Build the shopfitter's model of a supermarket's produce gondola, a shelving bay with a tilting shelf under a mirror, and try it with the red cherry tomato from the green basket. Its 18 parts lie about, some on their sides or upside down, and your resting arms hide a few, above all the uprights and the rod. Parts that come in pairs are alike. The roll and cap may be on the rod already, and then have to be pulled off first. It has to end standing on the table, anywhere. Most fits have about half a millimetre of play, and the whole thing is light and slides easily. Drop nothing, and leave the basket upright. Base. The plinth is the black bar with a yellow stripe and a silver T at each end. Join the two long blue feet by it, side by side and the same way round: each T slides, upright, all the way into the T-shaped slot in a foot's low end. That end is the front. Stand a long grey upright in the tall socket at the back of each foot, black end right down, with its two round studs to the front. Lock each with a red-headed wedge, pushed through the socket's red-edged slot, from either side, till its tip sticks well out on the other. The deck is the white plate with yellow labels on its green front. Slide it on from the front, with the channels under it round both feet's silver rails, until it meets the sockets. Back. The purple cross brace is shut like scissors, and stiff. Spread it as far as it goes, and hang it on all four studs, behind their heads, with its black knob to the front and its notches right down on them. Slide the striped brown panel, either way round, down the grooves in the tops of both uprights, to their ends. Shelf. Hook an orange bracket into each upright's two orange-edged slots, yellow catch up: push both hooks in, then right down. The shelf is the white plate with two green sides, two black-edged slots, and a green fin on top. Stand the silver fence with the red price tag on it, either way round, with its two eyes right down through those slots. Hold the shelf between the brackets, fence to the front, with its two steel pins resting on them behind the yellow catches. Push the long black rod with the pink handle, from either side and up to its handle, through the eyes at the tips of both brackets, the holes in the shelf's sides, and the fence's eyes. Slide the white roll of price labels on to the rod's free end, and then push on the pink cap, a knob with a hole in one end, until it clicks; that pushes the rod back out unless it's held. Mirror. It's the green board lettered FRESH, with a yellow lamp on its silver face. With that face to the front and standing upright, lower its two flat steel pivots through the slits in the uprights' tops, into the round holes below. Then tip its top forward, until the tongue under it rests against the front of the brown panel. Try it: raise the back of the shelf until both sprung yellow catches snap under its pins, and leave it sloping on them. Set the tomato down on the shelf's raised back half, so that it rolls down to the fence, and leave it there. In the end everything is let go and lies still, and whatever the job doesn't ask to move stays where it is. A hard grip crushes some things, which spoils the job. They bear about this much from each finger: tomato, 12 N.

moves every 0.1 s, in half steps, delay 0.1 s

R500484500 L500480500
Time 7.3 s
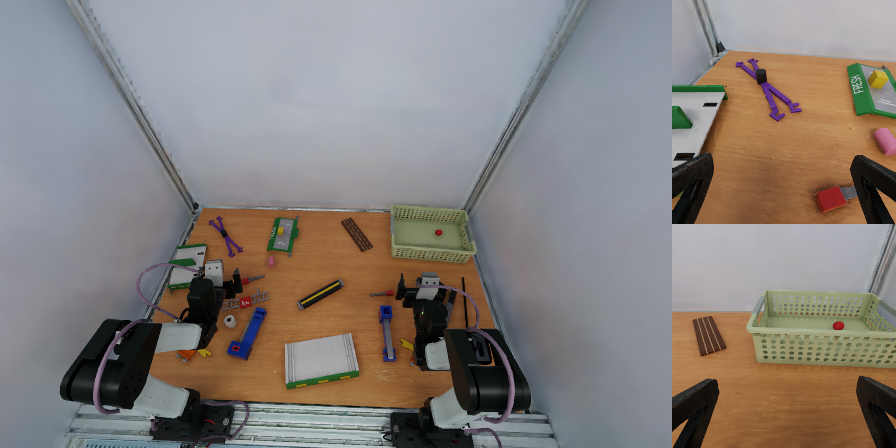C550 R563693360508515598600498492092 L407701367488536593599502512093

R500470500 L500460500
R500444500 L500430500
R499424503 L501400506
R499426507 L501400511
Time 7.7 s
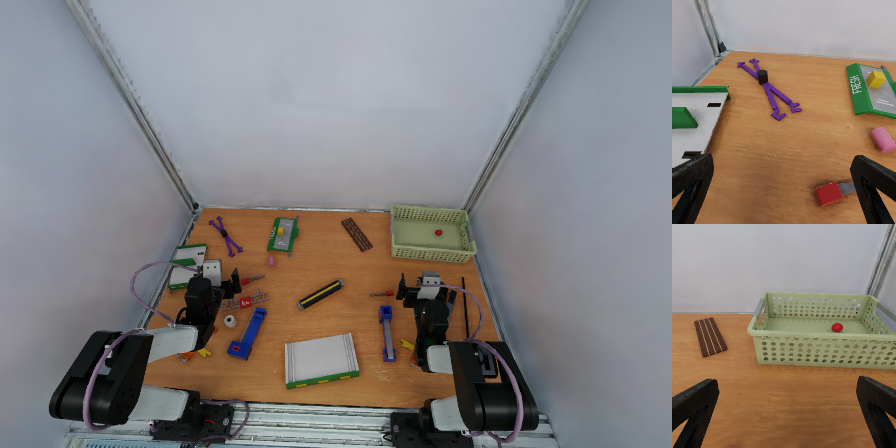C550 R563689359508515598600498492092 L406696366488536592599502512093

R499434512 L502416508
R496464522489498501500 L510454510488504499500
R491482530485498501500 L518476517480506501500
R482486546474496503500 L537468530472512499500
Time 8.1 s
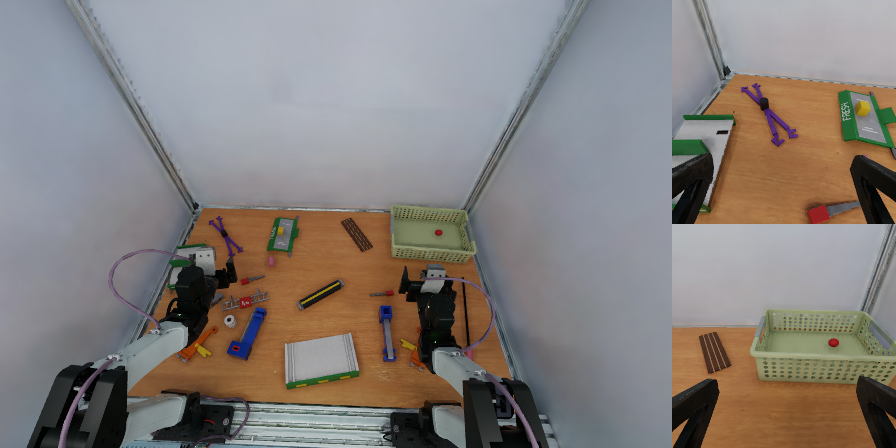C550 R563680359508515599600498492092 L407683367488535593599501512093

R472482558470494503500 L555456539465518498500
R461474562462492505500 L569446531458524498500
R457480555455490506500 L575448517451526497500
R457486534448492505500 L570460490449526498500
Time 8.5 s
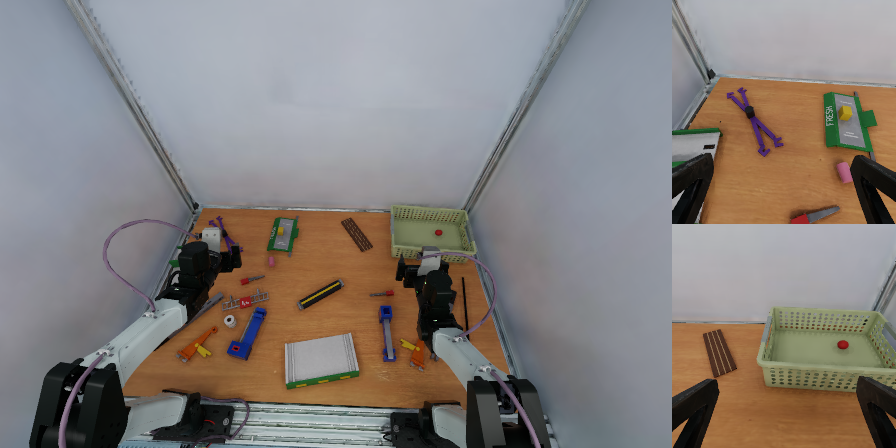C550 R559674369504528596600498496092 L415671375496547588600502503093

R456488519446492504500 L565468472446524497500
R454486499446492504500 L547486461453518498500
R457482487445494502500 L536496461461514498500
R463480472446494502500 L521508466472508499500
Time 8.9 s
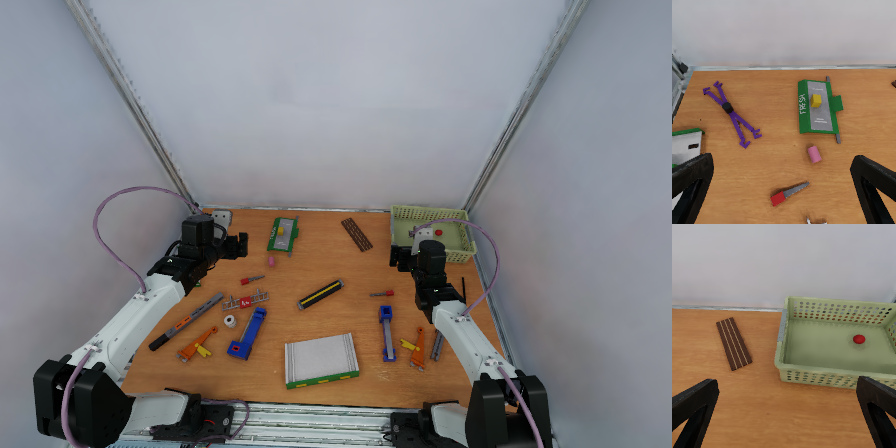C550 R554669374500545589600499500092 L423664374504560580600502494093

R467478463448496501500 L513510477481504499500
R477488460457498500500 L508504489489502497500
R483494459466498500500 L508494498
R490504469475500500500 L508488502
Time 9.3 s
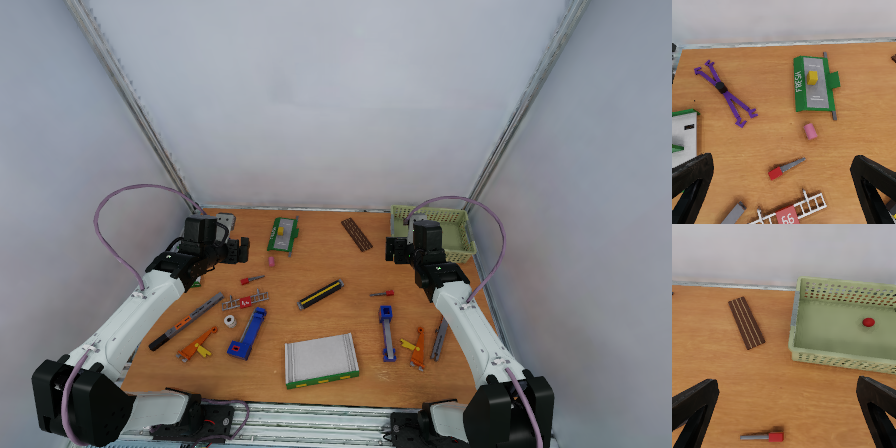C550 R549664370498563578600500503092 L424667370505569572600502491093

R493502479484500500500 L507484505
R492494493493500499500 L507484505
R492486498 L505490504
R492480502 L504496503
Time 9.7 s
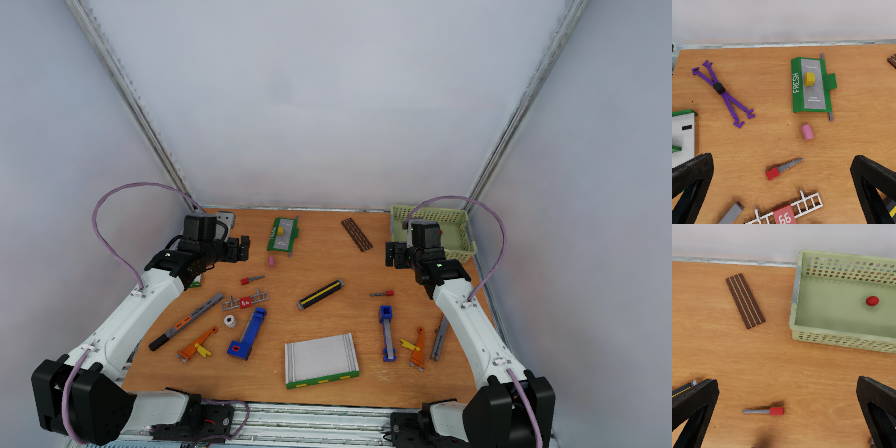C550 R549667367498569572600499503092 L424665371507568573600500491093

R493478504
R494478506
R498486505
R501496502
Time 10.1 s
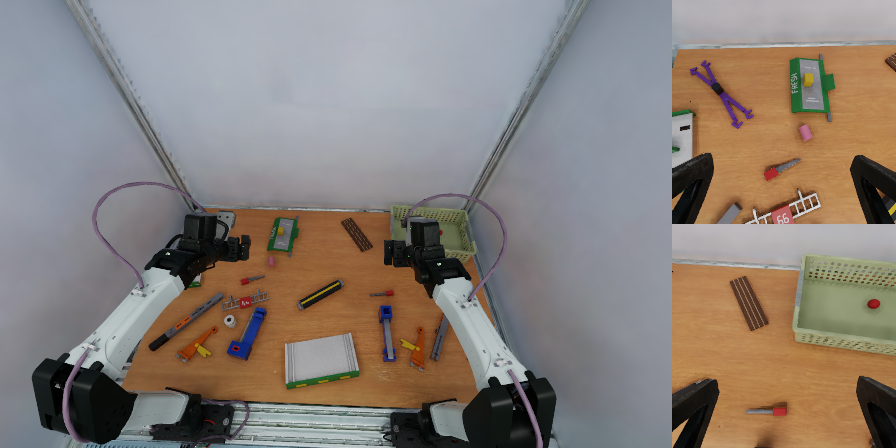C550 R548665368497568573600500504092 L425665371507569572600500491093

hold
hold
hold
hold
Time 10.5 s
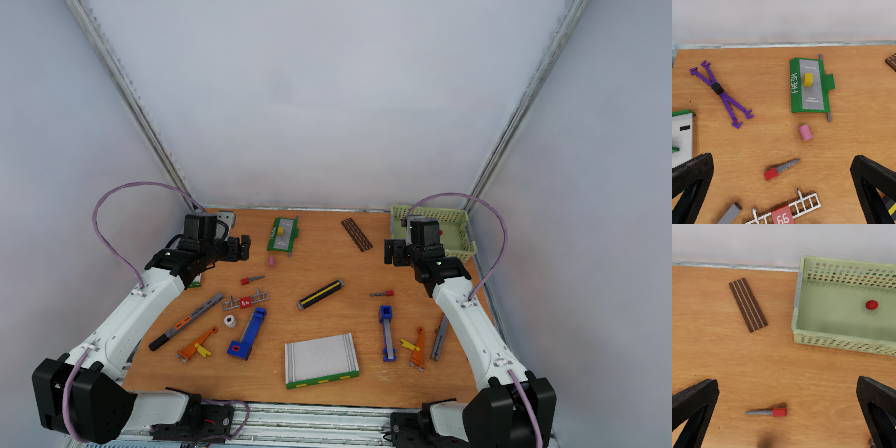C550 R548664368498568573600499503092 L425665371507569572600500491093

hold
R498506492491500500500 L500506491492500502500
R497512481482498501500 L501512481483502502500
R494520455463498499500 L501520454463502504500
R494526433448498501500 L500532432446502506500
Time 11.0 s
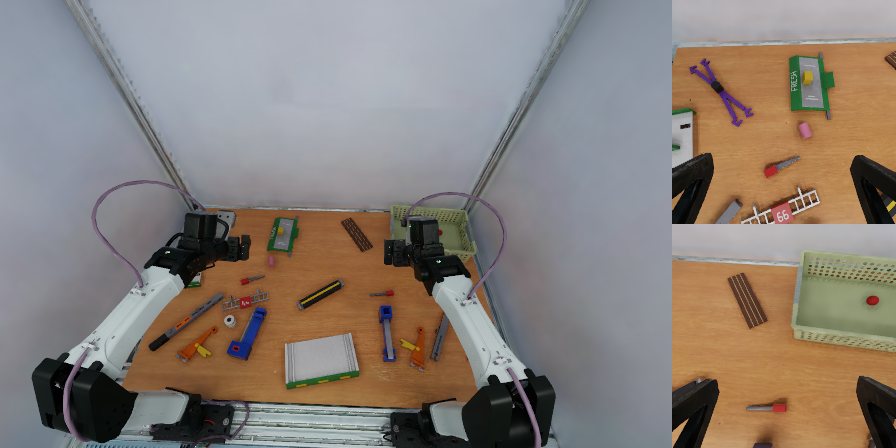C550 R548665367499571570600499503092 L425665370507571570600500491093

R494528404432498500500 L497536402431500507500
R495532380423498500500 L494540378421500508500
R497530363419500500500 L489536361417498510500
R497524354419500500500 L483530355417498510500
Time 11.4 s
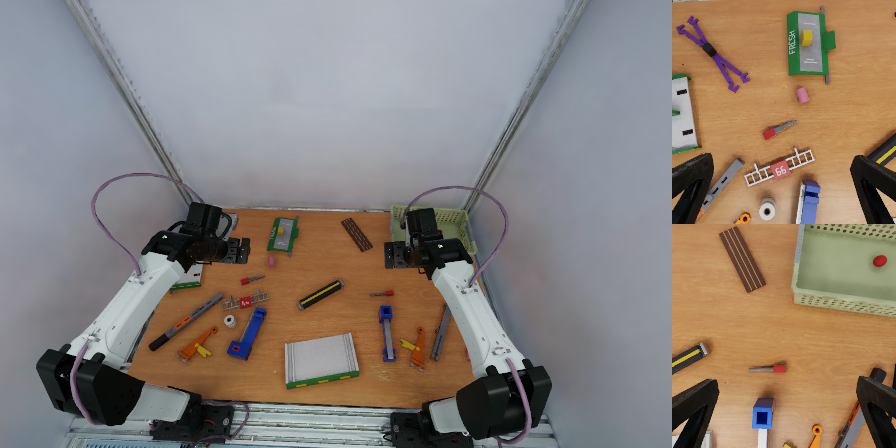C550 R548666356500588547600498503092 L426665360505588547599500490093

R497516372432500500500 L483522371430498510500
R499510392444500501500 L484518390443498508500
R499510421460500501500 L487516421460498506500
R497508447474500503500 L491514446472498503500
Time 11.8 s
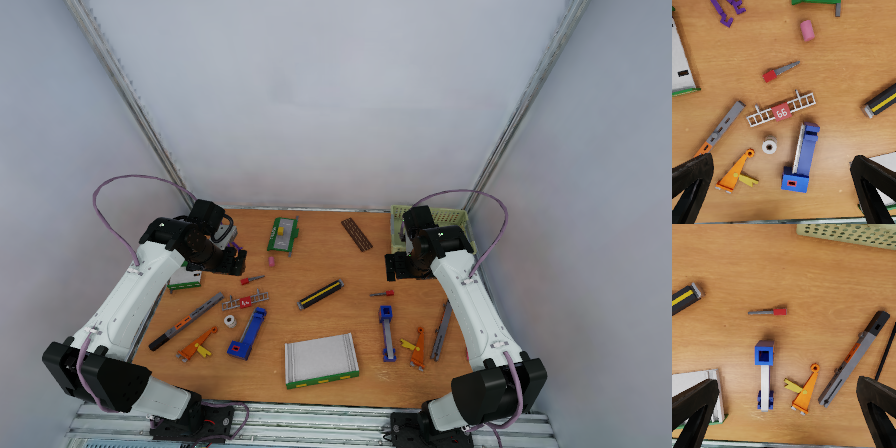C550 R548667344502597525600497503092 L424666348502597526600501490093

R495508466484500504500 L495512464481498503500
R494506476488500504500 L497510477488500502500
R494504480491500505500 L498508483489500501500
R493504483491500505500 L497508486492500502500
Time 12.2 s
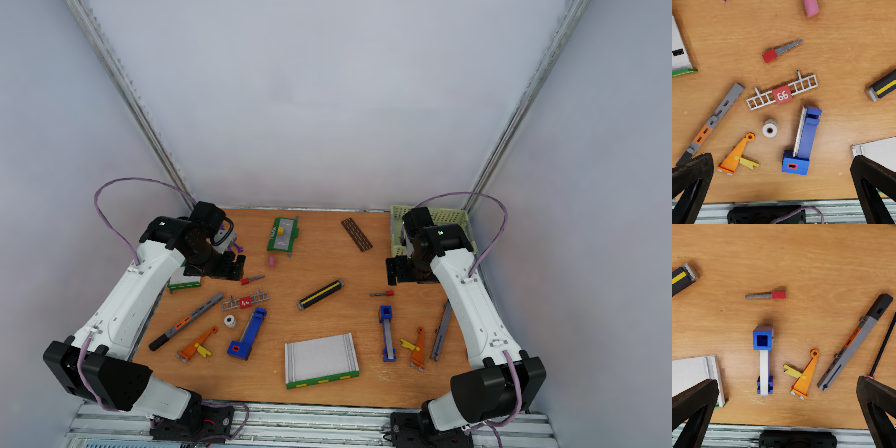C550 R548667341502598520600497503092 L424667344501598519600501490093

R495504487493498504500 L498506488494500501500
R497502490 L497504490
R498502496 L499504494
L498502496
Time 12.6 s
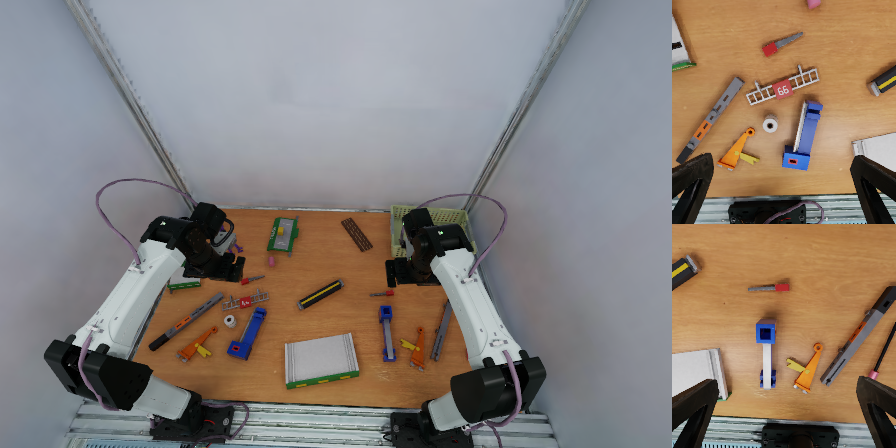C550 R547668339501599517600499503092 L424667343501599517600501490093

L498502496
hold
hold
hold
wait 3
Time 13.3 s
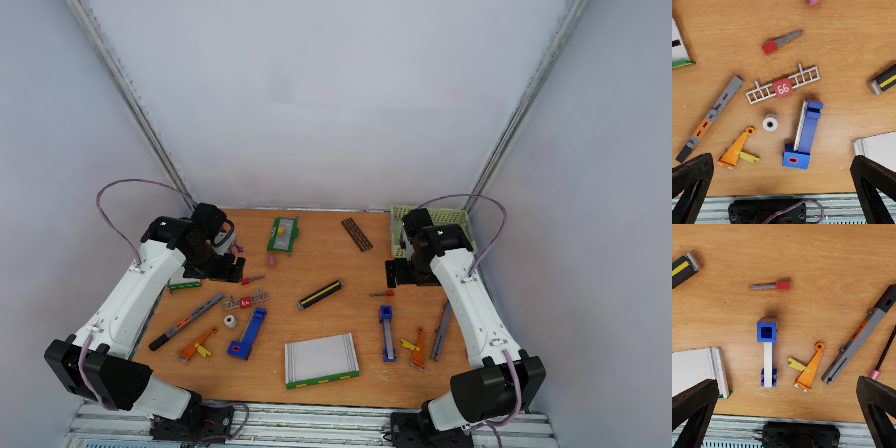C550 R547668339500599516600499503092 L424668342501599516600501490093

hold
hold
hold
hold
hold
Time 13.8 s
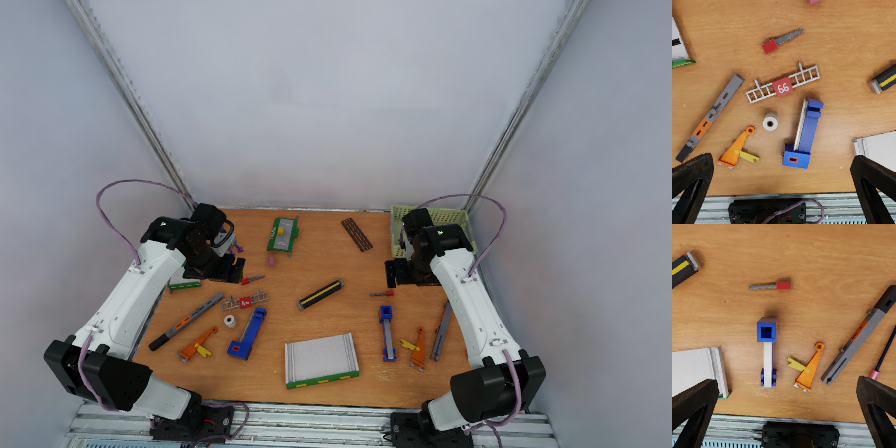C550 R547668339500599516600499504092 L424667342501599516600501490093

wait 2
L516514512502508499500
L533528523504516495500
L567558541511534492460
L599580558516552487460
L630600564524566485473
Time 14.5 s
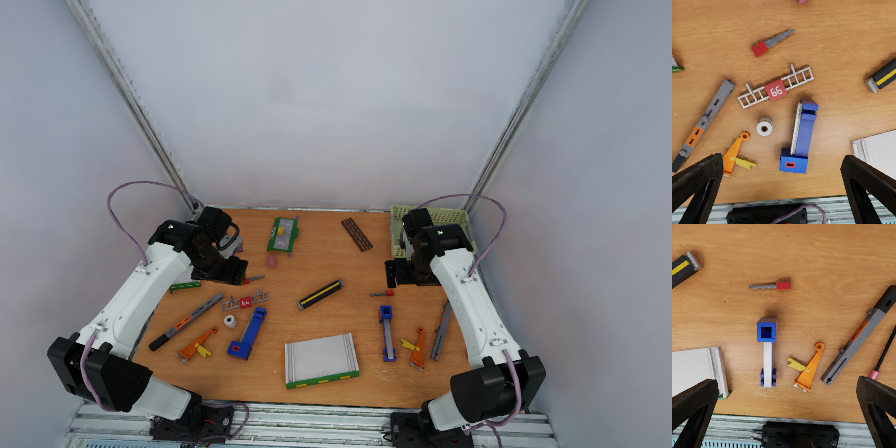C550 R547668339500599516600499504092 L428672343503599516598499483067

L646606569528574480500
L656612557534580479500
L660608548539582475500
L660604528542584473500
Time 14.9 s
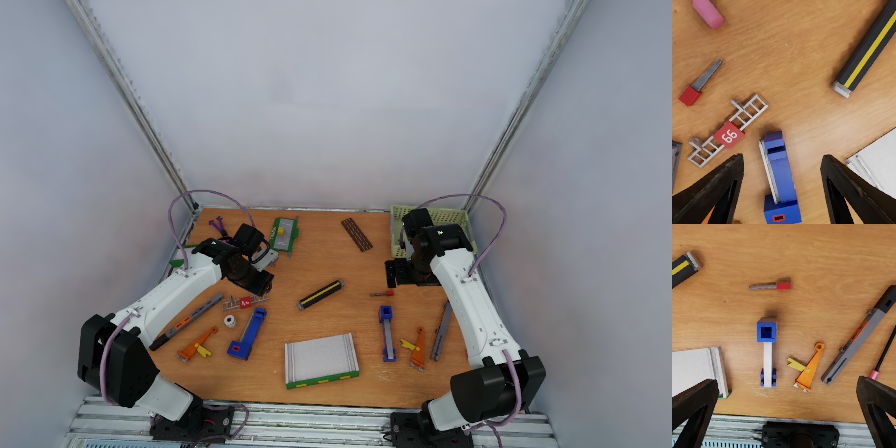C550 R547668339500599516600499504092 L447691346516597519586495450053

L660598514544584472500
L632582513539568475500
L608568519533552478500
L572542529526532481500
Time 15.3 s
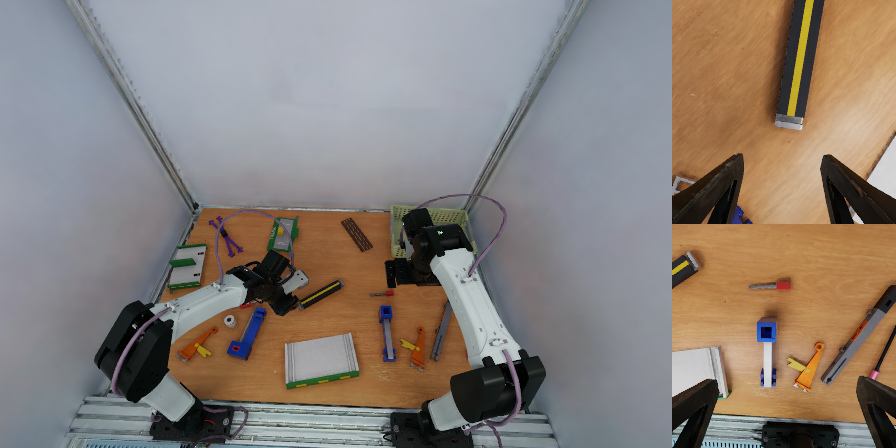C550 R547668339500599516600499504092 L466708343533592521561496421053

L548528531521518484500
L532512526515510490500
L522504520510506493500
L517504516506506494500
